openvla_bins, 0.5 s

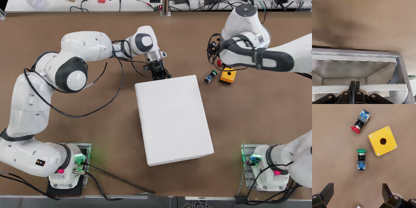R 316 -212 966, 2 32 95, 71 66 -24, 84. L 49 -70 1037, 31 92 24, 93 -34 11, 1. Camera 1056, -2 -32 -95

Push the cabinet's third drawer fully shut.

128 128 128 128 128 128 255 129 134 125 127 128 128 0
